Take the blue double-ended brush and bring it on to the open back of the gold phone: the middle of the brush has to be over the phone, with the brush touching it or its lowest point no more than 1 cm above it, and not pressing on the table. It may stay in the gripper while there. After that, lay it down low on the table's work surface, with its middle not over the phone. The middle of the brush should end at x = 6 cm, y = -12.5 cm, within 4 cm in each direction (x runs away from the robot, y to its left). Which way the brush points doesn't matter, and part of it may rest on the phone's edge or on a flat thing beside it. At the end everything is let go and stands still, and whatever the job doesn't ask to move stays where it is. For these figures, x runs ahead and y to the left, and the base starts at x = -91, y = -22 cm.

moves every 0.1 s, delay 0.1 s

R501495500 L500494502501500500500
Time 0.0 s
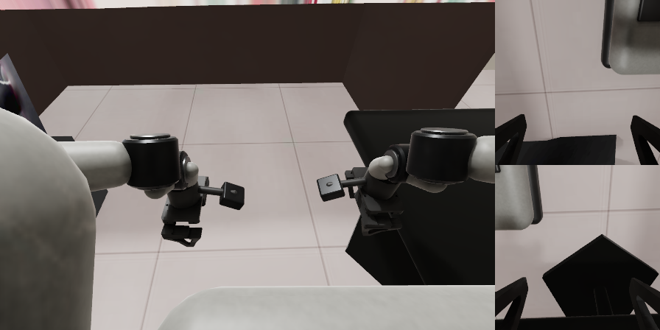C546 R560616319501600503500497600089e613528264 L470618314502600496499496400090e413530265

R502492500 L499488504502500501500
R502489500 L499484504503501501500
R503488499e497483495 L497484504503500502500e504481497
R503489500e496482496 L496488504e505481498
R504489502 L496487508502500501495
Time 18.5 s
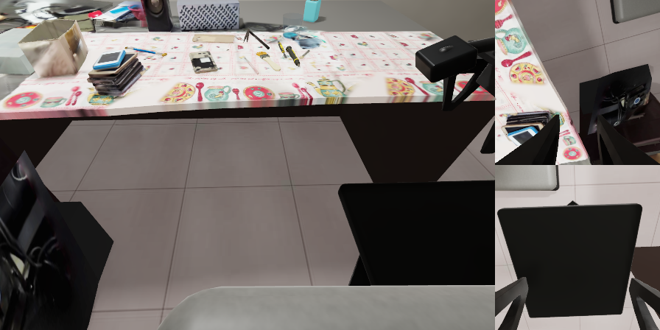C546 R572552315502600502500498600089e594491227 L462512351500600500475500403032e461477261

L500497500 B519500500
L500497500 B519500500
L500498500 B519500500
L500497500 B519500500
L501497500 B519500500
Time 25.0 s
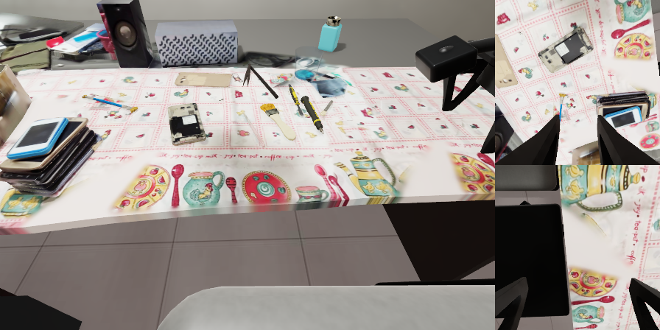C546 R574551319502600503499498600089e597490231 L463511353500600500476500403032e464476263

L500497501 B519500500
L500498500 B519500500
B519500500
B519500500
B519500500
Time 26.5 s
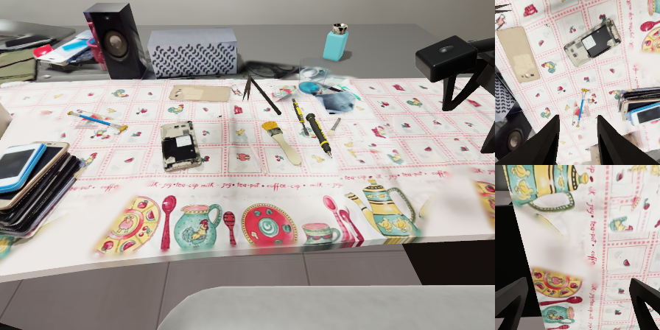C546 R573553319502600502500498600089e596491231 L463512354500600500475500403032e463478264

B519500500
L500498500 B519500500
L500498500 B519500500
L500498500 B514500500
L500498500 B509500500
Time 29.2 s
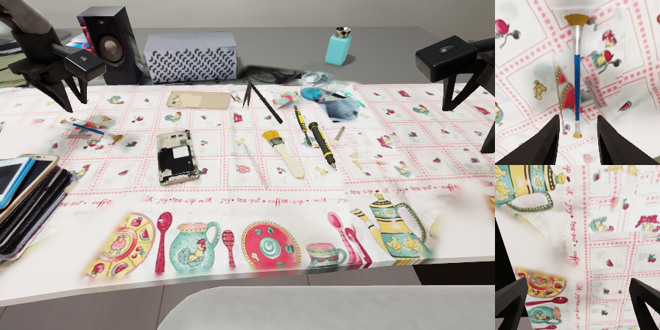C546 R580555320502600502500498600089e603493231 L417571357500600499462499408032e425509270

L499497501
L499497501
L499497501
L498497501
L498497501
L498498501
L498498501
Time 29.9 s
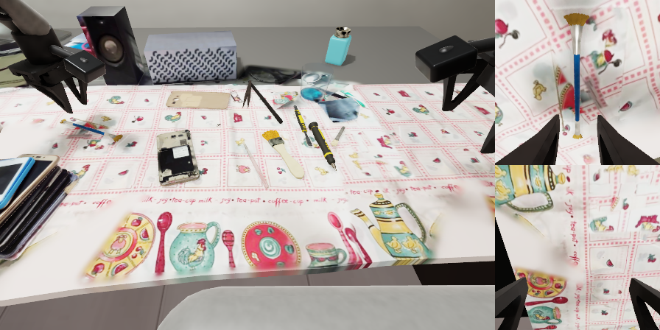C546 R580555320502600502500498600089e603493231 L417571358500600500461500408032e425510270

L498498501
L498498501
L498498501
L498498501
L498498501
L499498500
L499498500
L499498500
L500498500
L500498500
L499504500
L499510500
L499514499
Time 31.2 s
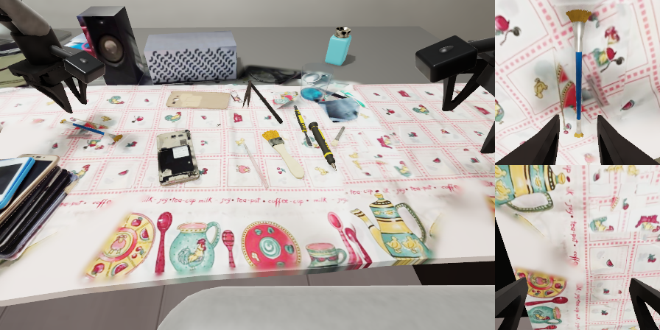C546 R580555320502600502500498600089e603493231 L417573358500600501462501408032e425510270

L500509498
L500509498499500500491
L500511499500500500491
L500516499499500501495
L500516498
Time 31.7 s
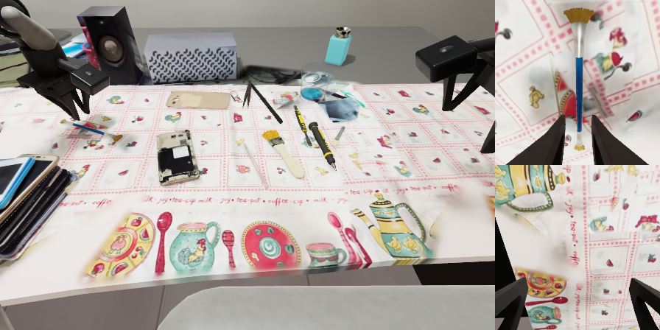C546 R580555320502600502500498600089e603493231 L417579358500600501461501408022e424512270

L501513500
L501512500
L501513500
L502512500
L503509500
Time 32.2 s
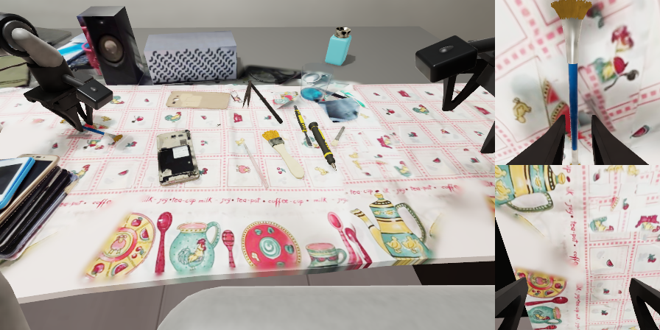C546 R580555320502600502500498600089e603493231 L415584358499600501462500408022e424513271

L503504500500500500478
L503501500500500500478
L502500500499500500492
L501500500499500500495
L501500500499500500495
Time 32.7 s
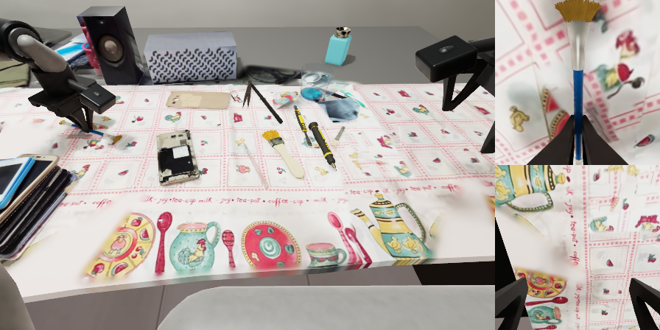C546 R580555320502600502500498600089e603493231 L416586358500600501462501408006e424514271

L501501500499500500495
L501496500
L501490500
L501485500
L502482500
L501478501
L501481501
L500482500
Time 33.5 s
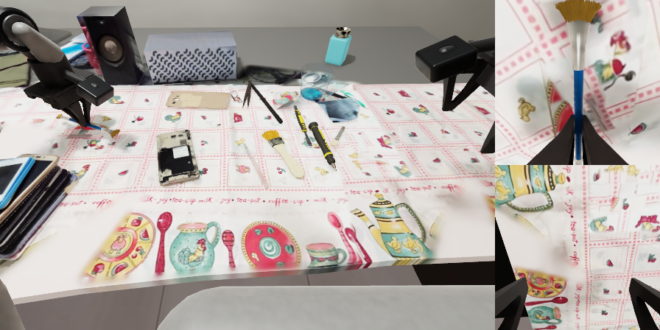C546 R580555320502600502500498600089e603493231 L417581358500600500461500408006e424512271

L500482499
L500484500e505490500
L500489501e505491500
L501494501
L505495502
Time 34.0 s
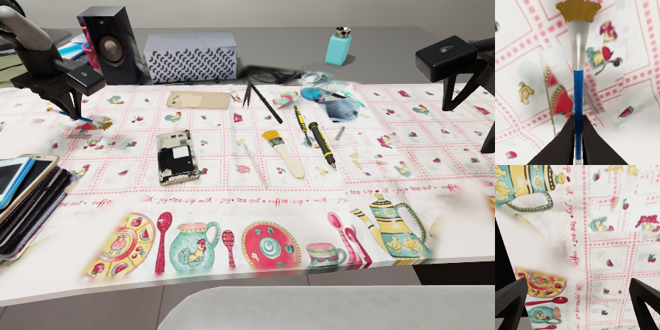C546 R580555320502600502500498600089e603493231 L415577357499600499463499407006e425510270

L504495502
L503495502
L503495501
L503496501
L503496501
L503495501
L503495501
L503495501
L502497501
L501498501
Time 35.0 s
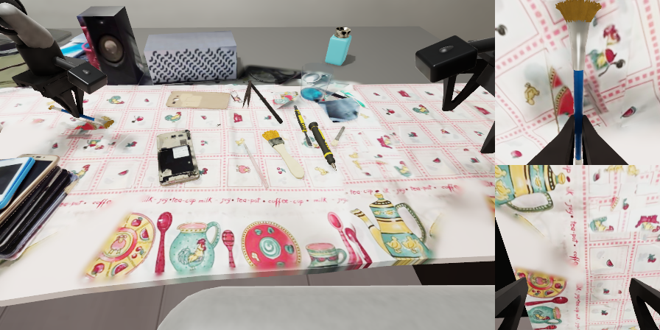C546 R580555320502600502500498600089e603493231 L416576357499600500462500408006e425510270

hold
hold
L500498500
hold
hold
L500498500
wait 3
L505498498500501500495
L511498496500502500495
L514497495500503500495
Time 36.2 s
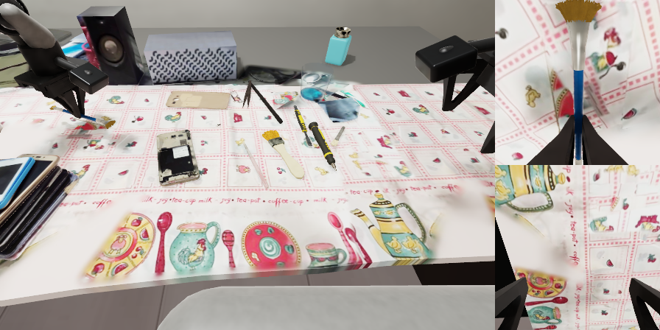C546 R580555320502600502500498600089e603493231 L418577357500600499461499408006e425510270

L513495496501503500495
L510495495501502500495
L512496494501502500495
L513496495501502500495
L513496495501503500495
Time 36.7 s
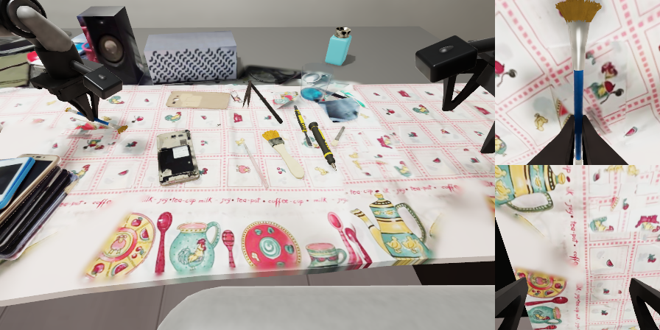C546 R580555320502600502500498600089e603493231 L425576355499600499455499411006e425508268

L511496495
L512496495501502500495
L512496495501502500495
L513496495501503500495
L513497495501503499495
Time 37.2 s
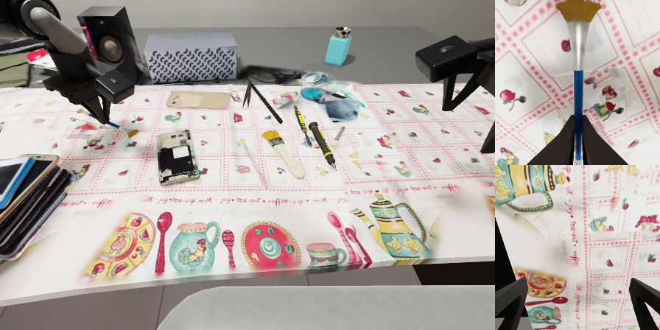C546 R580555320502600502500498600089e603493231 L432576352499600499450499414006e425507266

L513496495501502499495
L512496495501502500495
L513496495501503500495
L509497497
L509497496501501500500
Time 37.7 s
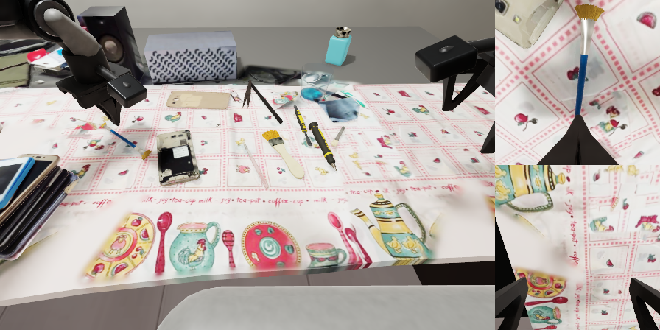C546 R580555320502600502500498600089e603493231 L439576350500600499444499417000e426505264

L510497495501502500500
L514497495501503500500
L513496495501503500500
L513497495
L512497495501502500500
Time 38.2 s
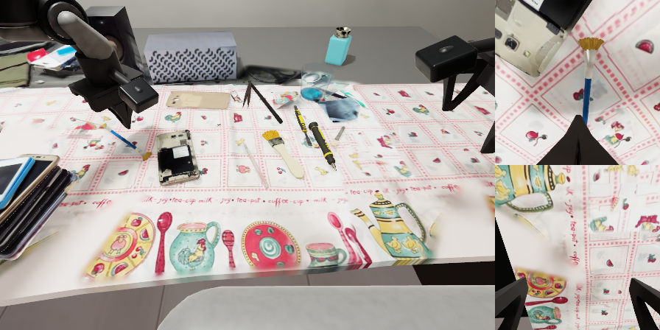C546 R580555320502600502500498600089e603493231 L445576347500600499440499420000e426504263

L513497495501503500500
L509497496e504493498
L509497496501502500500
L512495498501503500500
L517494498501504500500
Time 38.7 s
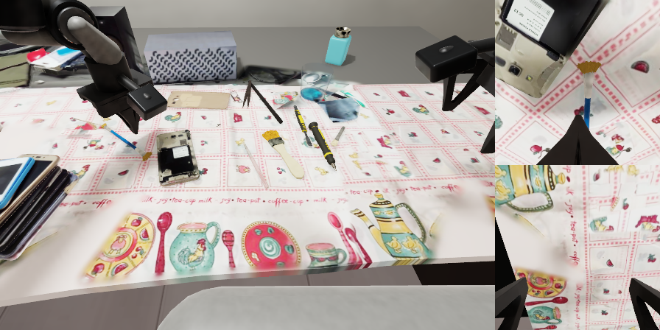C546 R580555320502600502500498600089e603493231 L450576344499600499437499422000e427503261

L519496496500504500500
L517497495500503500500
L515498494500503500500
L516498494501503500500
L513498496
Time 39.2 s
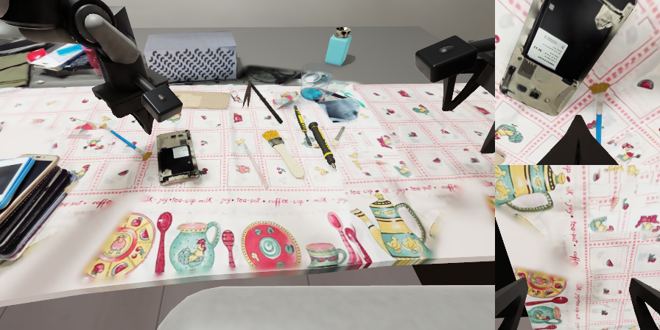C546 R580555320502600502500498600089e603493231 L457575342499600499433499426000e428502261

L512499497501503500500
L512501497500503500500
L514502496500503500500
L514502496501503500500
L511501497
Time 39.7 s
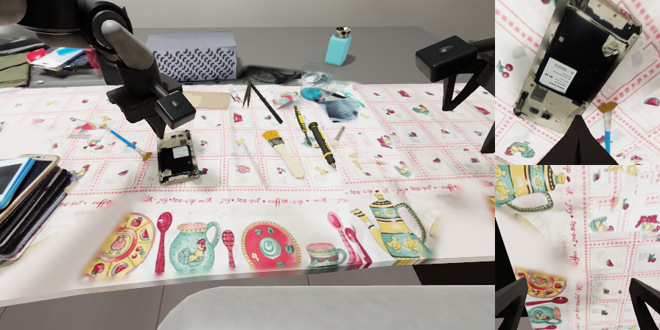C546 R580555320502600502500498600089e603493231 L463576340500600499430499429000e428501261

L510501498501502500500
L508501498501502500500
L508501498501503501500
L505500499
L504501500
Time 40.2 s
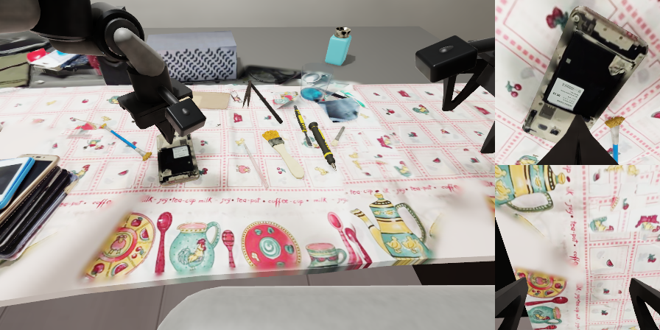C546 R580555320502600502500498600089e603493231 L467578339500600499427500432000e428501262

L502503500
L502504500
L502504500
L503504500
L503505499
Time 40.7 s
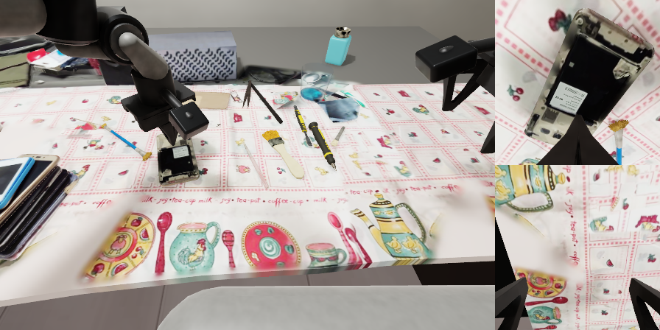C546 R580555320502600502500498600089e603493231 L468579339500600500427500432000e429501262

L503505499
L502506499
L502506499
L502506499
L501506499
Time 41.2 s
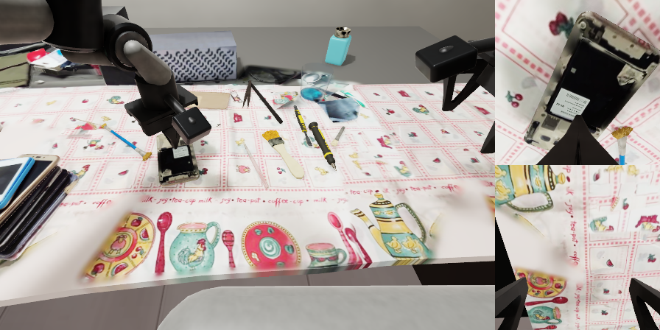C546 R580555320502600502500498600089e603493231 L468581339499600501427500432000e429502263

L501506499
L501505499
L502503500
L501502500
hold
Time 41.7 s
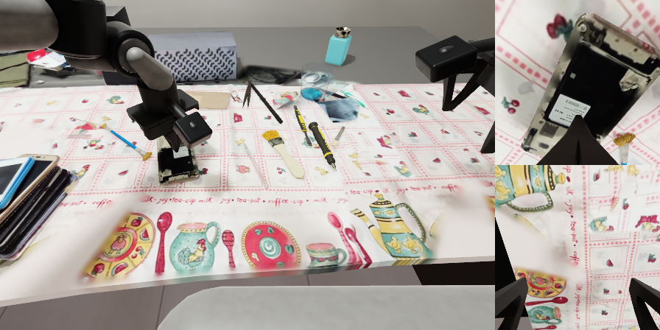C546 R580555320502600502500498600089e603493231 L469583339499600500427500432000e429502264

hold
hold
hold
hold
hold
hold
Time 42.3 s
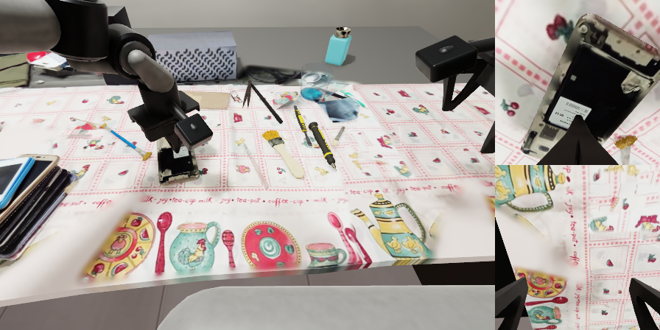C546 R580555320502600502500498600089e603493231 L469584339499600501427500432000e429502264

L500498500
L500498500
L500498500
L500498500
L500492500
L500486500
L500485500
L498482501500501500514
L495480501500500500506
L492479502500499500505
L490479503
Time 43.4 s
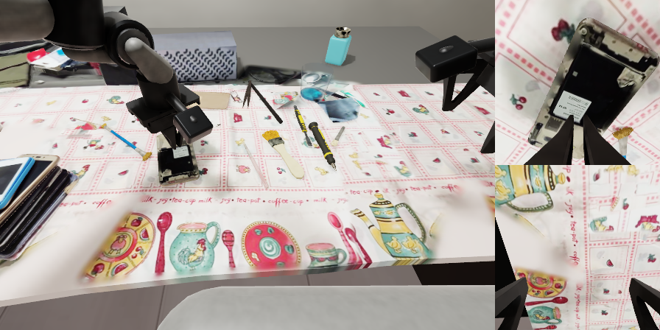C546 R580555320502600502500498600089e603493231 L469579339500600500426500433006e429502263

L492482502
L489487503500498500510
L485490505500497500510
L482491505500497500506
L483492505
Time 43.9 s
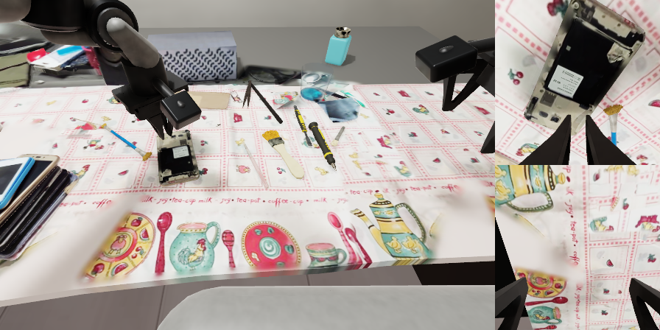C546 R580555320502600502500498600089e603493231 L464575341500600501428500431012e428501261

L484493504499498500500
L483495504499497500500
L486494503
L485494503499498500510
L484494503499497500510
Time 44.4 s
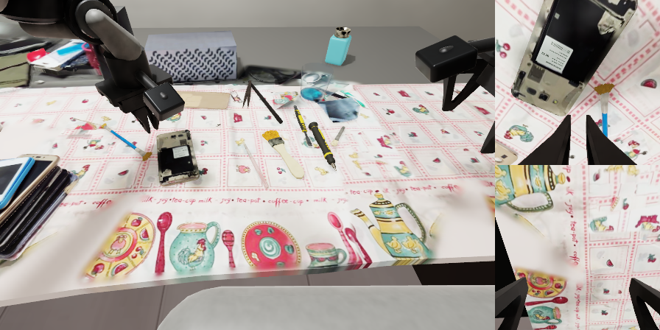C546 R580555320502600502500498600089e603493231 L458573343500600501430501429015e428501261

L483495504499497500506
L483495503
L484495503499498500500
L485495503499497500500
L486495503
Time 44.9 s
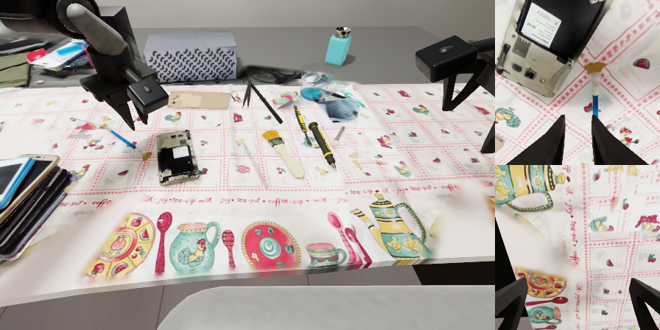C546 R580555320502600502500498600089e603493231 L451573345500600501432500426022e427502261

L490495501
L491496501500499500507
L490495501500498500507
L488495502500498500504
L489494502
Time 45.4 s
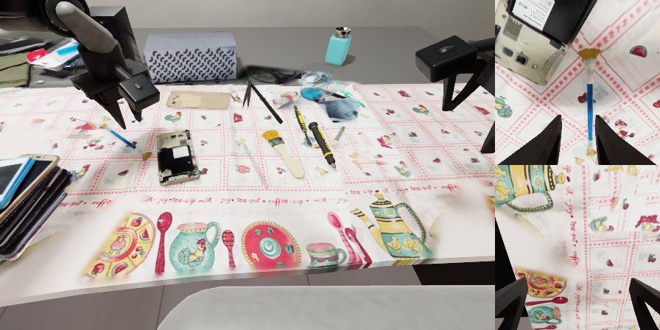C546 R580555320502600502500498600089e603493231 L447573346500600501434501425028e427503262

L490495502
L490495501499498500500
L491496501
L492496501
L493496501
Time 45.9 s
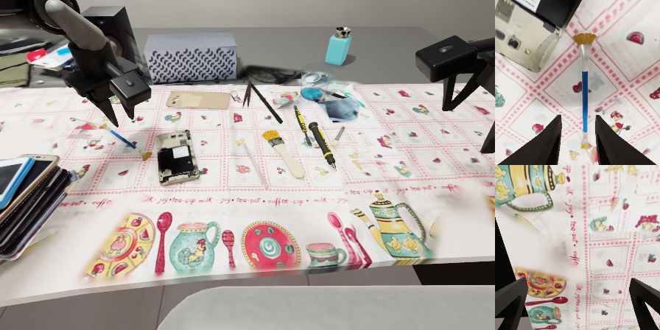C546 R580555320502600502500498600089e603493231 L444572347500600501436500424028e427503262

L493496501
L494495501
L494495501500499500500
L494495500
L493496501
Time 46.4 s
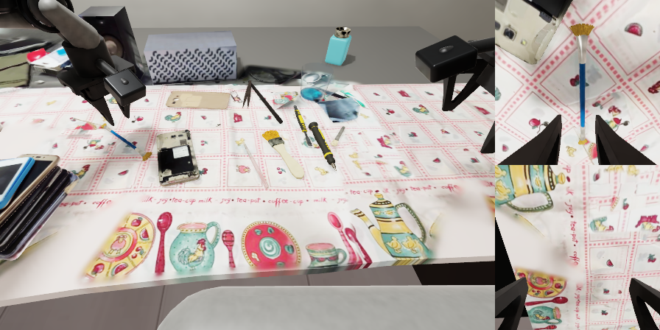C546 R580555320502600502500498600089e603493231 L442572348500600501436501423028e426503262

L492495502500499500500
L492495502
L494495501
L496496500
L497496499e504495501
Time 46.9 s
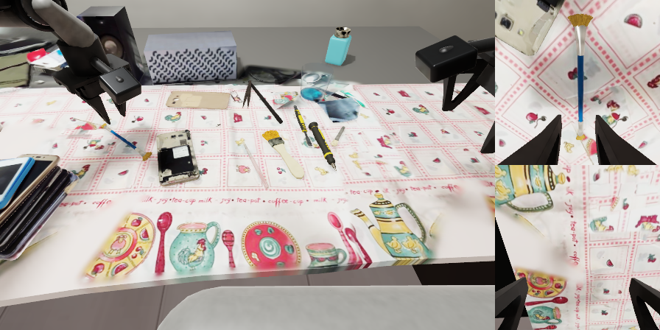C546 R580555320502600502500498600089e603493231 L440572349500600501437501422028e426504263

L497496499e504494501
L499494501
L504490504
L502492503
L502493503
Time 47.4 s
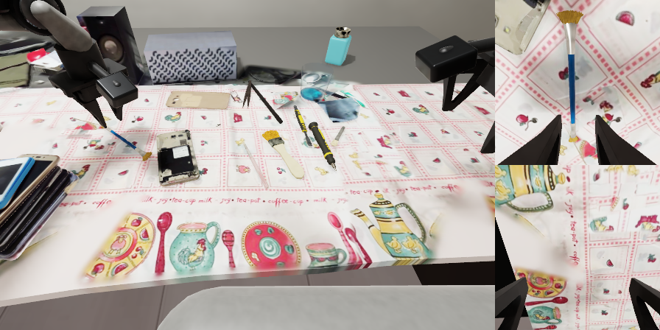C546 R580555320502600502500498600089e603493231 L438573348499600499437499422028e427503263

L501493502
L502493502
L501493502
L501493502
L502493502
L501493502
L501498503
L502503504
L501506504
L500508502500499500496
L499508501
L499506502
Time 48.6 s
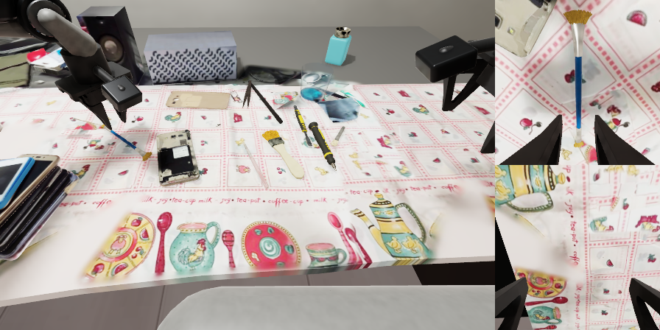C546 R580555320502600502500498600089e603493231 L439576349500600501437500422026e427504264

L500505502
L500505501
L500505501
L500504502
L500503502
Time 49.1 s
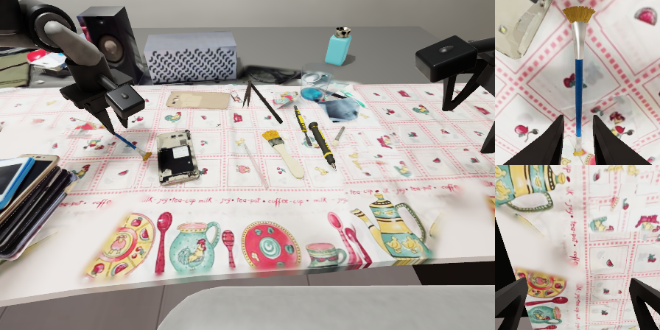C546 R580555320502600502500498600089e603493231 L439579349500600501438501422025e427505265

L500502501
L499502501
L499502501
L499503501
L499503500
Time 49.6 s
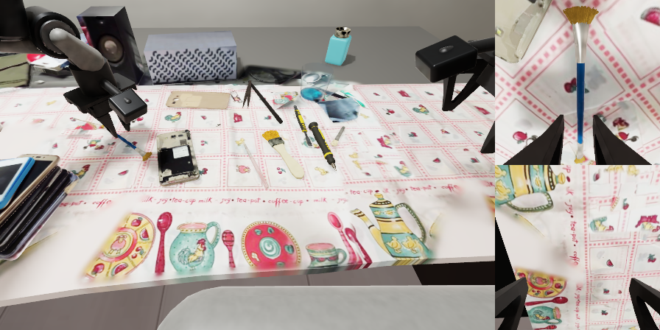C546 R580555320502600502500498600089e603493231 L439581350500600501437501422025e427505266

L499503500
L500502501
L500502501
L500502501
L500503500
